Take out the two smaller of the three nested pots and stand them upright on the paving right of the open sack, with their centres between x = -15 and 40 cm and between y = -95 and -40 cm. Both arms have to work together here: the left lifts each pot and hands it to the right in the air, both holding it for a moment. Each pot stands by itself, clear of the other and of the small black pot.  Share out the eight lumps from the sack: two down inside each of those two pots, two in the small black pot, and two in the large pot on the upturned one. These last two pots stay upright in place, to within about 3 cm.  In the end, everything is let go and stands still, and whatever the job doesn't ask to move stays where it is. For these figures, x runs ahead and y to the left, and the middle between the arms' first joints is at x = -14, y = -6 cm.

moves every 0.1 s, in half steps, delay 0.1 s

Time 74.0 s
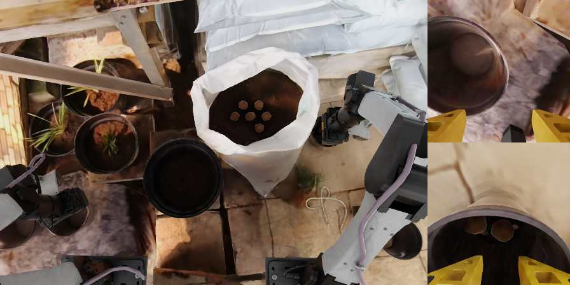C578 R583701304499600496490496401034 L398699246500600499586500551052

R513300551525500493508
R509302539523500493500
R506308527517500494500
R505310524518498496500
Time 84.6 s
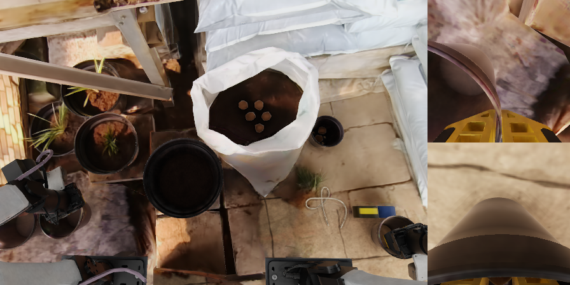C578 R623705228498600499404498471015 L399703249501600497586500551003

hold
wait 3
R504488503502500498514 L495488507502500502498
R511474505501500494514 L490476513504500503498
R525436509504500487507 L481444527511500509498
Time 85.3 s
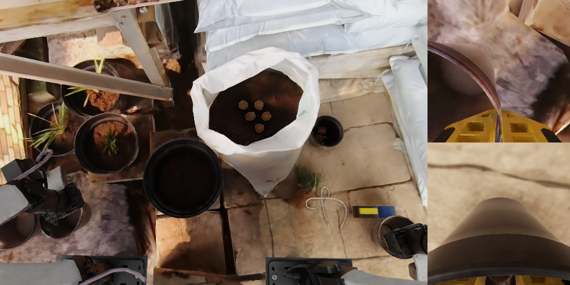C578 R624705228499600500404499471027 L399701250501600498586500551003

R538398513506500483500 L476418535516502512498
R544364514507500479505 L494384543518512514498
R538354513506500481505 L514364547518522514498
R494364515504478487500 L544358545516536514498
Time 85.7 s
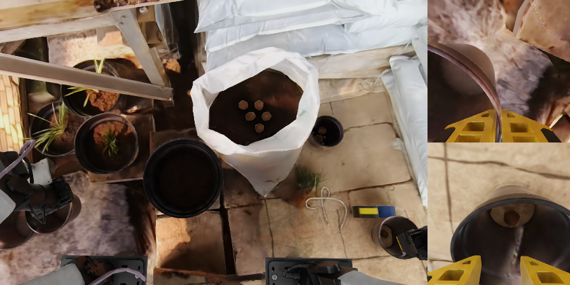C578 R627690229503600501404503471030 L398686254497600504588501548003

R464376517503456492500 L564362540512546515498
R427392530505420491500 L575366536510552515498
R413404546509392489500 L575366536510554517498
R400418556512372486500 L575368534511556519498
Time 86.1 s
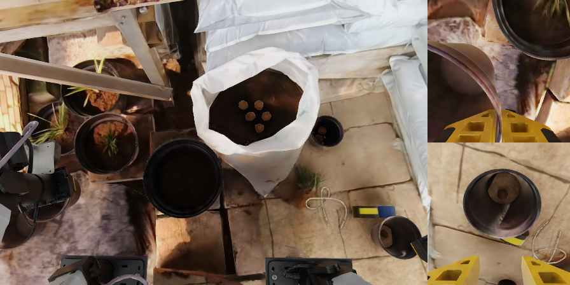C578 R620668231507600503417508444032 L414659260495599512598503517003

R386438555511364489500 L579372532511558521498
R385446558513360488500 L588380525511564523498
R387448561515358488500 L595386520511566523498
R385448562515358490500 L604396508511572525498
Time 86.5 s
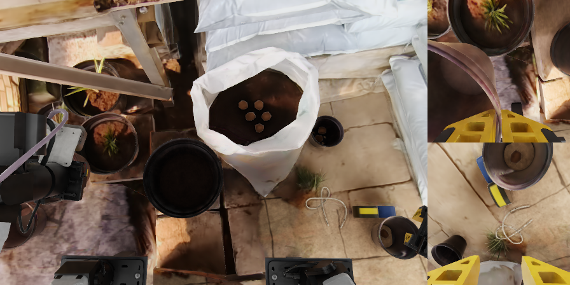C578 R603656240508599513473515405032 L432637264494598520597510478003

R383448560515358490500 L610406506511576525498
R381442558519358489500 L616430495510580527498
R385432560522360487500 L621446486510584529498
R381426558526362484500 L623472470508586531498
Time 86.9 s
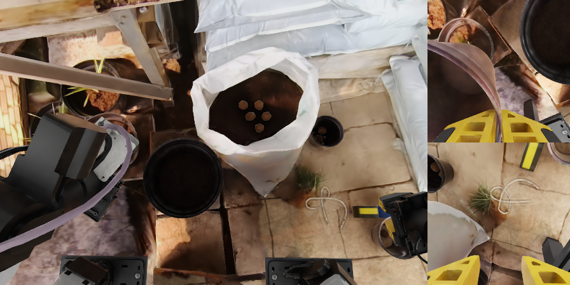C578 R586649247499598519536518408032 L452623261497596528578519440003

R376426553526362486500 L622488460510586531498
R368426542526364486500 L614512449510584533498
R365426534529366488500 L611524443512582533498
R360424523531368488500 L607534439514580532498
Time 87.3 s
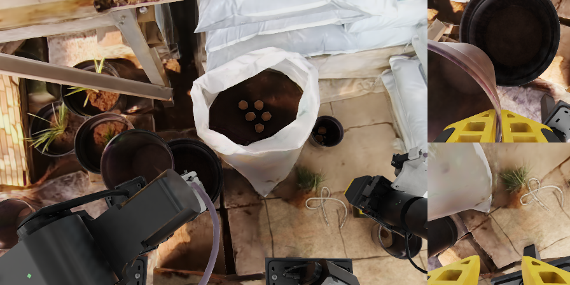C578 R564637255488596525592520467032 L477621248502595531527530408003

R357424515533370488500 L609542439516578528498
R353422505535370487500 L598542447517568524498
R352422497533372488500 L583544457517558522498
R356426497532376486500 L559538476515540518498
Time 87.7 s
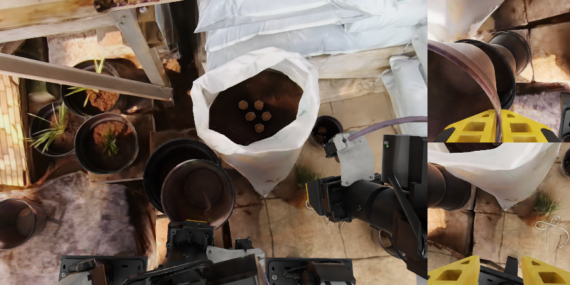C578 R544626258477593529594513532032 L493625237508594534489535407003

R361430500534378483500 L543532490512526515498
R381440500532390484500 L525524503511514511498
R397446499530402484500 L515518510509506507498
R431464495522428485500 L508516513509500507498
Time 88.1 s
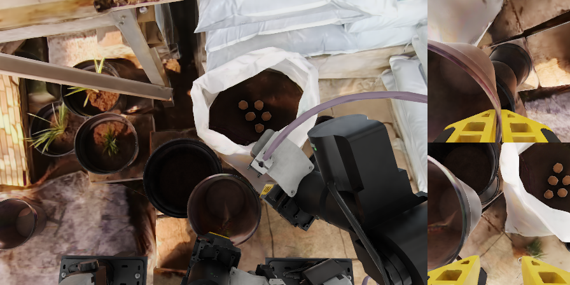C578 R519613260466590526551495586032 L500628233511593535473537411003

R455476494515448488500 L506516513507498507498
R479488491509470493500 L506516513507498507498
R487492494506482497500 L506516513507498507498
R493496491502490500500 L504514512507498505498
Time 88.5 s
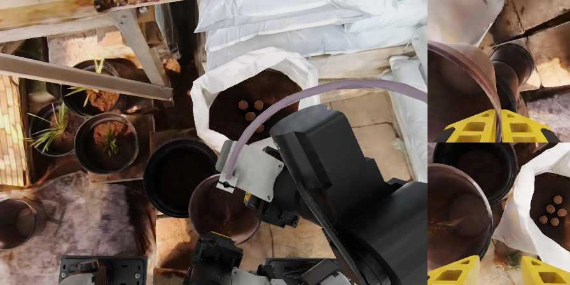C578 R514611260466591525533487594032 L500628233510593537472538412003

R493496491500494500500 L499510508
R493496491 L497508504
R493496491 L496506501
R495498493 L498504500
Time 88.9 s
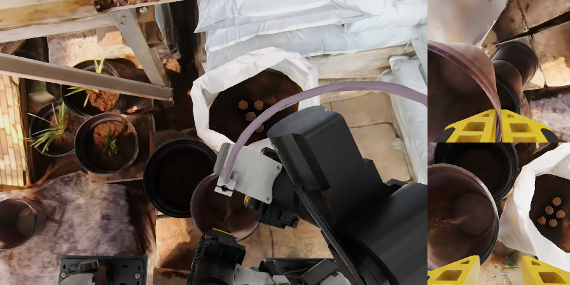C578 R514610260466591525531486594032 L501629235509592539472540413003

R495498495
R497498496
hold
hold
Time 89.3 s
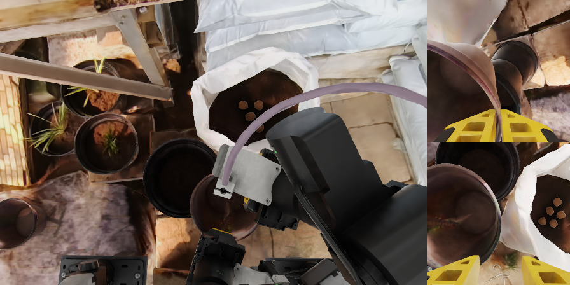C578 R513610259466591524530486594032 L500630235508592539472540413003

hold
hold
R496512499496498501500
R492522499494500501500
R482544502488500500500
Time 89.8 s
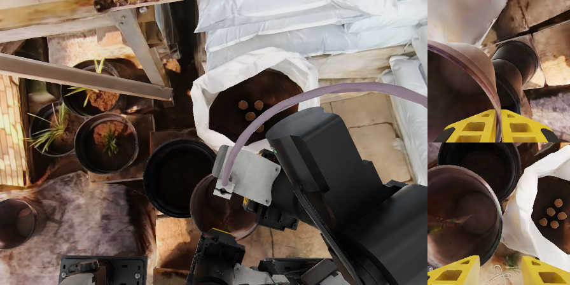C578 R513610259465591524529487595032 L500630235508592539472540413003

R474568503482500498500
R468574504482500500500
R466568504484500504500
R472552504491502505500
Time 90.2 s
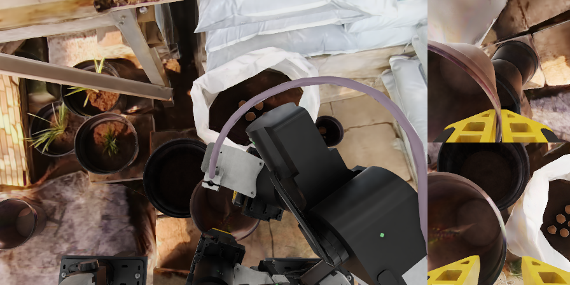C578 R508619261463591518527492596032 L500630235508592539472540413003

R478544503494504503500
R486530504496504503500
R493520505498504502500
R496516503
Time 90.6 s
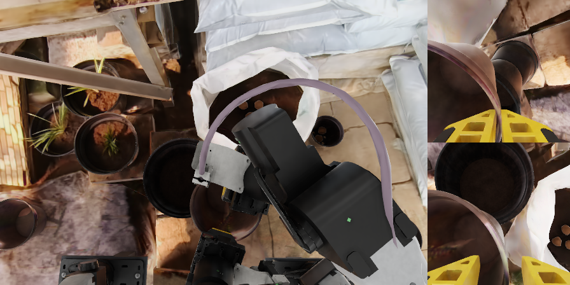C578 R505622262461590518527492596032 L500630235508592539472540413003

R500516500496504501500
R502518498496504499500
R502516498496504499500
R502516498496506499500
R502516498496506499500
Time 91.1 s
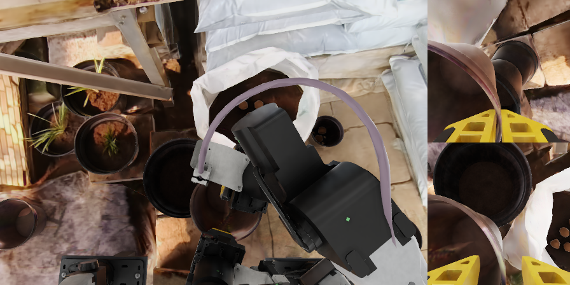C578 R504622263460590519527492596032 L500630235508592539472540413003

R502512498496504499467
R502506500498502500467
R502504500500502500490
R502502498498500500494
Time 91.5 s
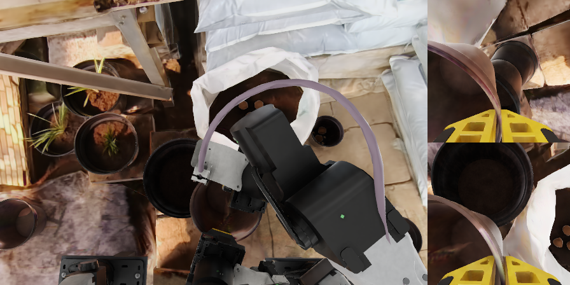C578 R504624263461590518528493596006 L500630234508592539472539412003

R502500500500502500494
R502500500500502500494
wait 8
L500498502500500500524
L500498502500500500524
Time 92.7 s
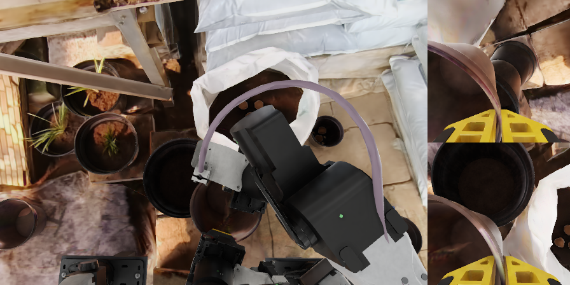C578 R504624263461590518529493596006 L500630234508592538471539413006

L502498500500500498516
R498496500
R498496500
R498496500
